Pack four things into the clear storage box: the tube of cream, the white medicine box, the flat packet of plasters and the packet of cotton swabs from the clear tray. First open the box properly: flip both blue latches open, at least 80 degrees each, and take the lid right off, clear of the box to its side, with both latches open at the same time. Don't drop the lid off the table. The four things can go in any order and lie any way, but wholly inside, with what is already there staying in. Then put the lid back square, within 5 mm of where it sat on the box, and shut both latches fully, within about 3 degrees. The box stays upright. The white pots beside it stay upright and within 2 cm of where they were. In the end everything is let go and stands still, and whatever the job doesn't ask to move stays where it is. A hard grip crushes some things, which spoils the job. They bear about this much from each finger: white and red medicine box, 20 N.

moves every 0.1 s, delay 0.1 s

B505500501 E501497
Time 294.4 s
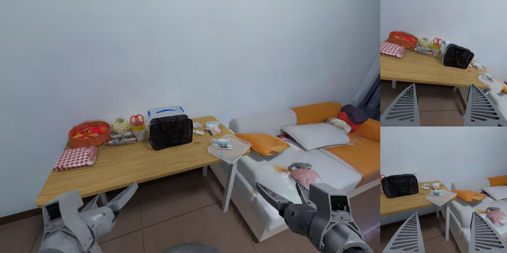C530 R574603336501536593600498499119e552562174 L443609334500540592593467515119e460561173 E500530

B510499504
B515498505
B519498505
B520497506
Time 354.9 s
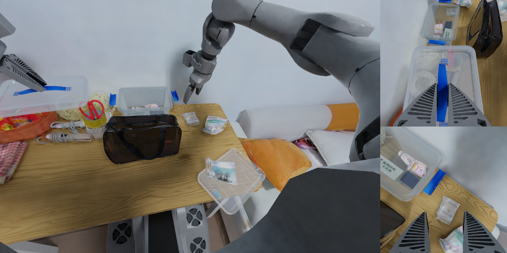C547 R518617404489597522569491572084e574530330 L381592363534592520541505409023e392486276 E485549

R512528501497518504500e507511496
R509527503498519505500e510506496
R508519510500519504500
R506518509500519504500
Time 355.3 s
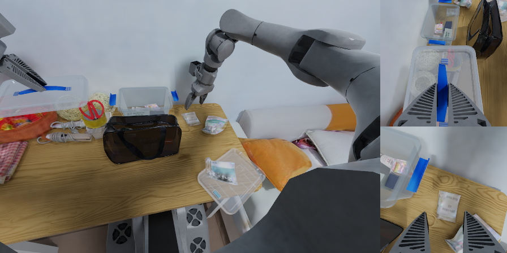C547 R522628404489597521585498553084e577536328 L381592363534592520541505409023e392486276 E485549

R506528503499511503500
R506530503500504501500
R504527502
R501516501
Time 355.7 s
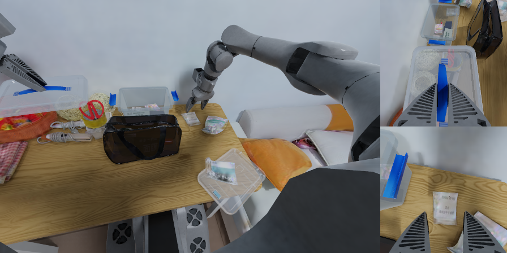C547 R524638404489597522590500544084e578540327 L381592363534592520541505409023e392486276 E485549

R500513501
R500514502e498499501
R500515501e498499501
R496504506
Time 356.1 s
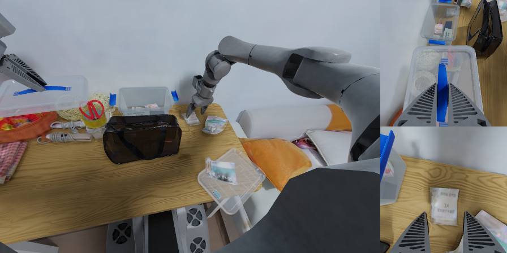C547 R525644403490597521590500545084e577542326 L381592363534592520541505409023e392486276 E485549

R497503505
R499505504
R500507503
R500507502
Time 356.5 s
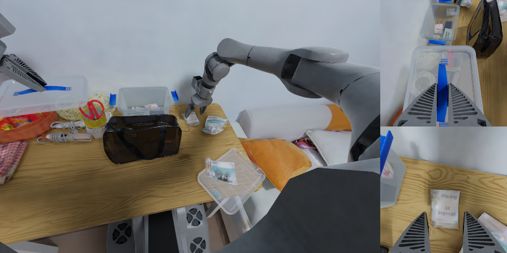C547 R524646404489597522590500544084e577542326 L381592363534592520541505409023e392486276 E485549

R500506502
R500506502
R500505502
R500503502
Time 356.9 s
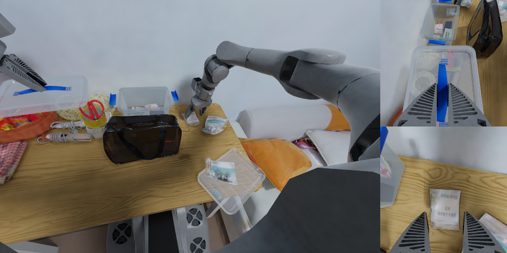C547 R524648404489597522590500544084e576543326 L381592363534592520541505409023e392486276 E485549

R500501502
R500501502
R500501502
hold
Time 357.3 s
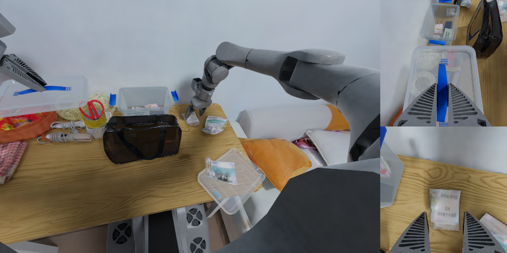C547 R524648404489597522590500544084e576543326 L381592363534592520541505409023e392486276 E485549

hold
hold
R500502501
R500504501
R499505501
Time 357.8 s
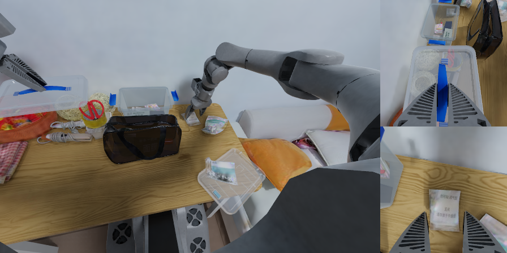C547 R524649405490597522590500544084e576544326 L381592363534592520541505409023e392486276 E485549

R499504500
R499504500
R499505501
R499506501
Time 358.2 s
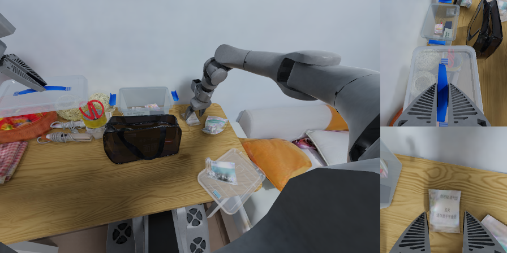C547 R524651405490597522590500544084e575544326 L381592363534592520541505409023e392486276 E485549

R499505500
R500504500
R500505500
R500506500
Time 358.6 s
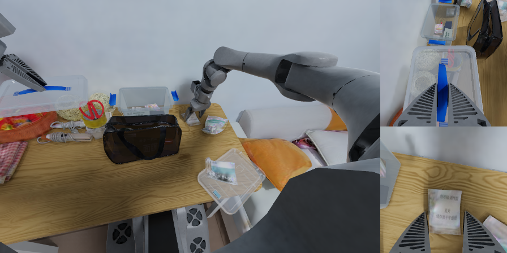C547 R524653405490597522590500544084e574545326 L381592363534592520541505409023e392486276 E485549

R499504500
R499503500
R499503500
R500504500
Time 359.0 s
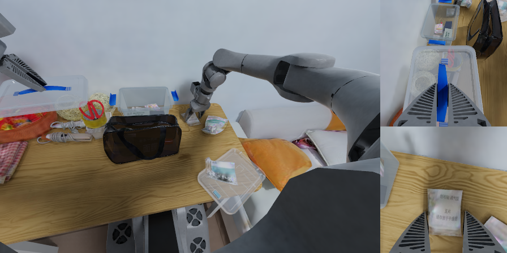C547 R523654405490597522590500544084e574546326 L381592363534592520541505409023e392486276 E485549

R500504500
R500504500
R500500500
hold
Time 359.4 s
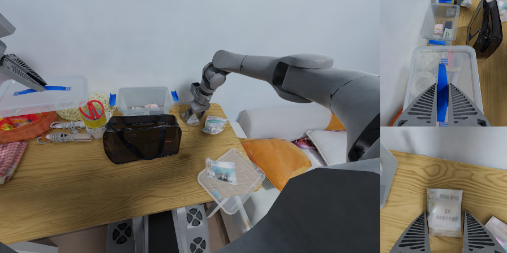C547 R523655405489597522590500544084e573546326 L381592363534592520541505409023e392486276 E485549

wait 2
R500500500500500500495
R500501500500500500495
R500500500500500500495
R501500500500500500495
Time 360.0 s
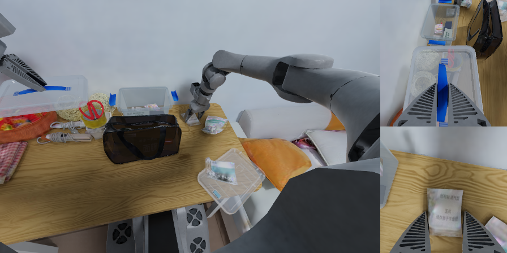C547 R523655405489597522590500544082e573546326 L380592363534592520541505409023e392486276 E485549

R501500500500500500495
R501501500500500500495
R500501500500500500495
R500501500500500500495
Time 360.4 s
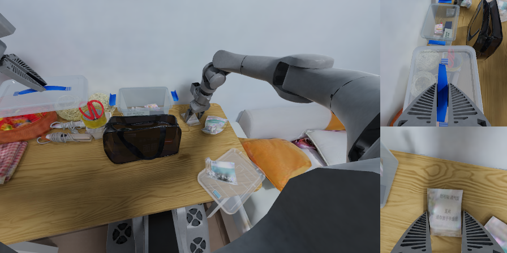C547 R523655405489597522590500544076e573546326 L380591363534592520541505409023e392486276 E485549

R500501500500500500495
R501500500500500500495
R501500500500500500495
R501499500500500500495
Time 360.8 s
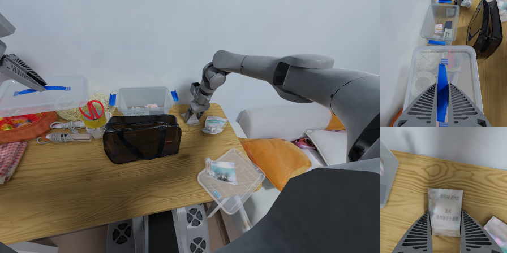C547 R523655405489597522590500544069e574546326 L380591363534592520541505409023e392486276 E485549

R501499500500500500495
R500499500500500500495
R500500500500500500495
R500495500500500500509
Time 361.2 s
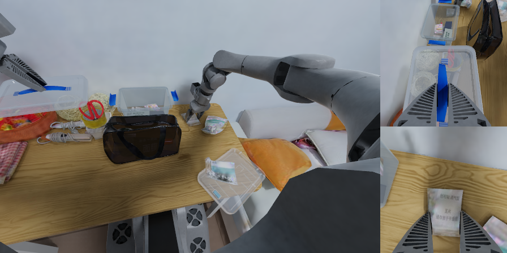C547 R523655405489597522590500544067e574546326 L380591363534592520541505409023e392486276 E485549

R500491500
R498486501
R497482501
R498475501
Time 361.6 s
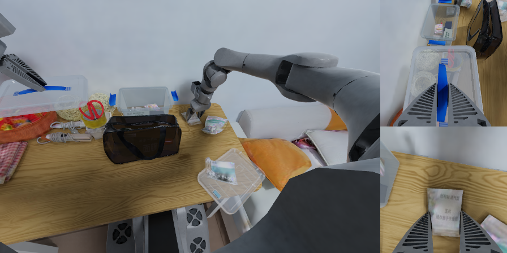C547 R524651405490597522590499544067e575544326 L380591363534592520541505409023e392486276 E485549

R498470502
R498480502
R498493502
R498499500
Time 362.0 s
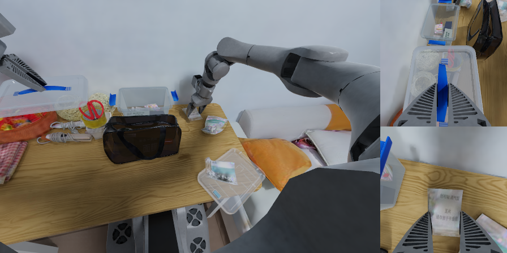C547 R524645406490597523590499544067e576542327 L380591363534592520541505409023e392486276 E485549

R498499500
R500500500
hold
hold
hold
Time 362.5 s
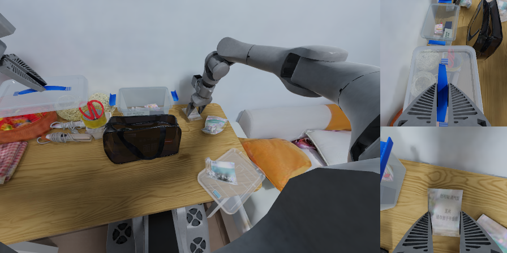C547 R524645406489597522590500544067e577541327 L380591363534592520541505409023e392486276 E485549

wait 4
R499478501500502500500
R498456501501503501500
R490446500501503502500
R488447499501504502500
R478450499501505502500
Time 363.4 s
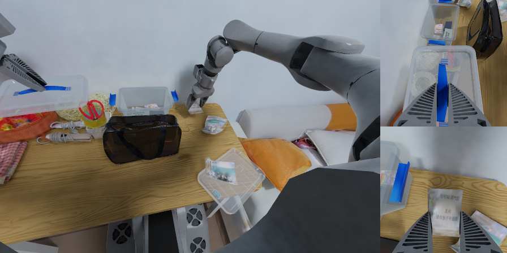C547 R521626405489597523592501539067e578535328 L380592363534592520541505409023e392486276 E485549

R472453499502506503500
R465466500502505503500
R463478501501503502500
R463486500501502501500e482482508
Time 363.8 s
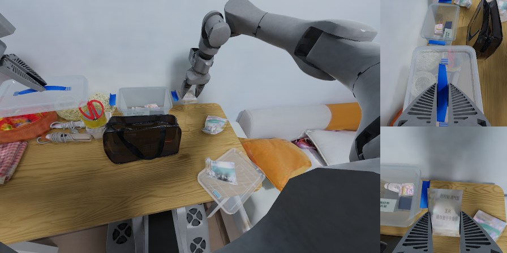C547 R510613404488596525594503533067e576529330 L380592363534592520541505409023e392486276 E485549

R463492500e480482507
R458489504502502502500
R459495501
R462500499
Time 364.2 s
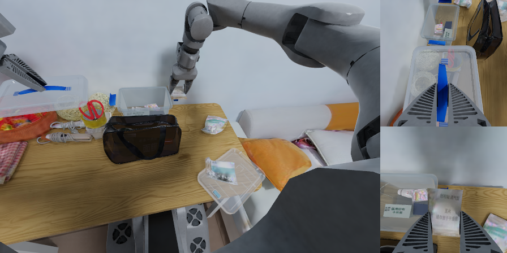C547 R495610405488596526595504531067e566525332 L380592363534592520541505409023e392486276 E485549

R461502499500501501500e468491503
R461503498e468489502
R459497502501502501500
R458501501
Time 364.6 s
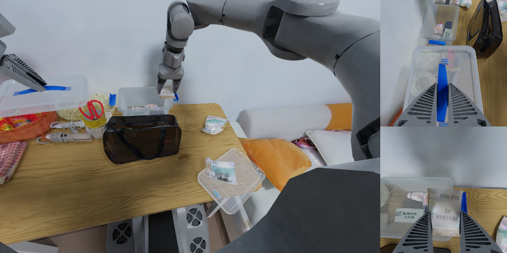C547 R481611405487596527595504530067e554524333 L380592363534592520541505409023e392486276 E485549

R462506499500502501500
R471521495e470509494
R479533496
R486527498
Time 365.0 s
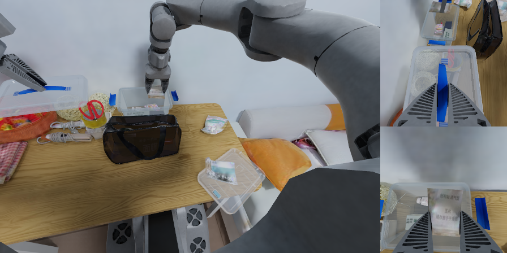C547 R471615406487595528596505528067e543526331 L381592363534592520541505409023e392486276 E485549

R493531498
R497537498
R499531496
R499528496
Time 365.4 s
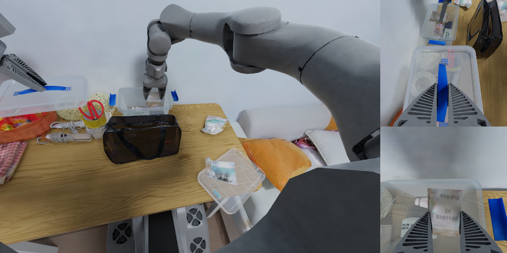C547 R469626406487595528596505528067e536532329 L381592363534592520541505409023e392486276 E485549

R499530498
R499528495
R499522494
R500512497499500500514
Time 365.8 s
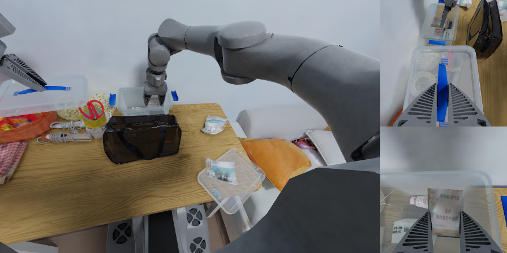C547 R468636406487595528596505528067e532537326 L381592363534592520541505409023e392486276 E485549

R499507496499500499513
R499504497500499499507
R499504496e502502501
R501503499
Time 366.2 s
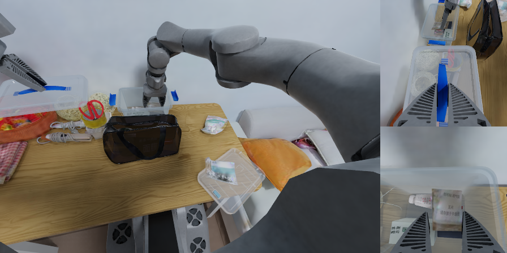C547 R468637406487595527596505529078e531539325 L381592363534592520541505409023e392486276 E485549

R501504499
R499494499
R498484499
R498468501
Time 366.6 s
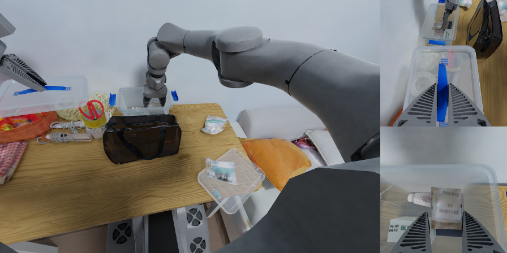C547 R469636404488596526596504529079e534537327 L381592363534592520541505409023e392486276 E485549

R499458502
R502451500
R505448498
R508446498
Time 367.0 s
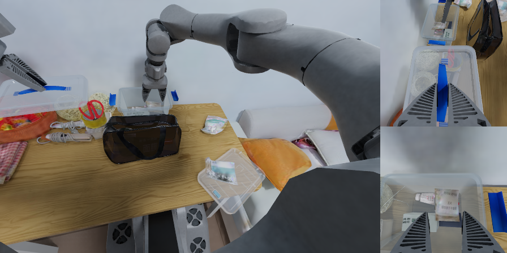C547 R470620402488596526596504528079e541529330 L381592363534592520541505409023e392486276 E485549

R508446497
R504464500e516476505
R500483504e507485502
R498490505
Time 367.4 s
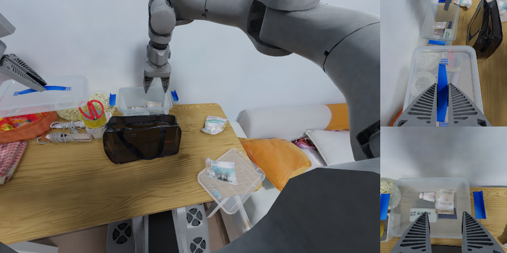C547 R473609401488596526596504528079e548522333 L381592363534592520541505409023e392486276 E485549

R496492502
R496494501
R497494501
R498495502
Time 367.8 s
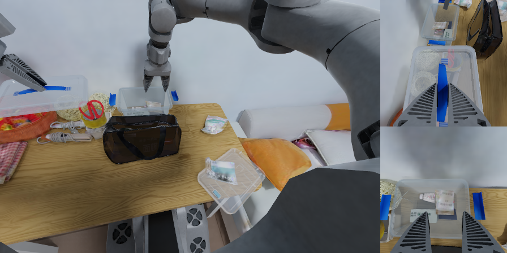C547 R472607400487596526596505528079e548520333 L381592363534592520541505409023e392486276 E485549

R500497502
R500498502
R500499502
hold
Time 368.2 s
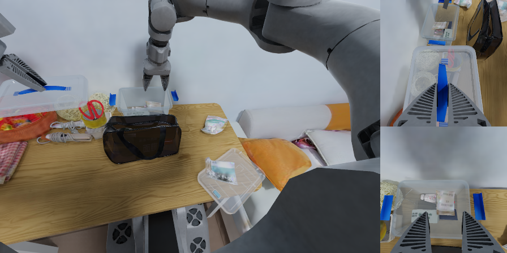C547 R472607401487595527596505528079e549520333 L381592363534592520541505409023e392486276 E485549

hold
hold
hold
R515501500499497499528
R530501500498493498528
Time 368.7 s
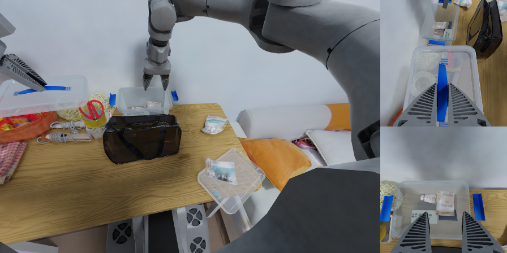C547 R474606401487595527595504530091e550520333 L380592363534592520541505409023e392486276 E485549

R538502500498492498515
R526502499499495498500e519488501
R526502498499495498500e517487500
R529498498498492499500
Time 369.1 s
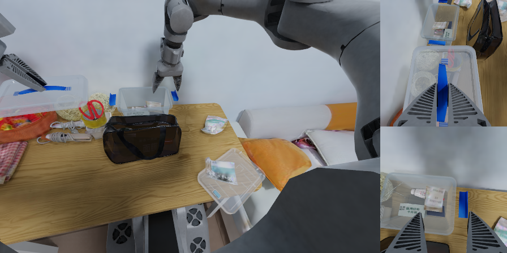C547 R485607401488596524592502538105e558517333 L380592363534592520541505409023e392486276 E485549

R539501499498491497500
R526502498498495498500
R525502496498495498500
R532503495498492498500
